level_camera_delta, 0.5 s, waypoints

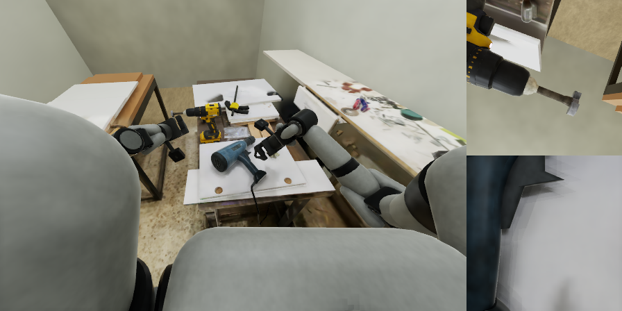R 139 464 459, -29 88 37, 76 -3 65, 89. L -229 366 475, 1 53 85, -91 36 -21, 90. Base. Camera 604, 1 73 68, 100 -1 0

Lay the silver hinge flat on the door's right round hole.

R594499545491494496501 L500500500500500500501 B500500500
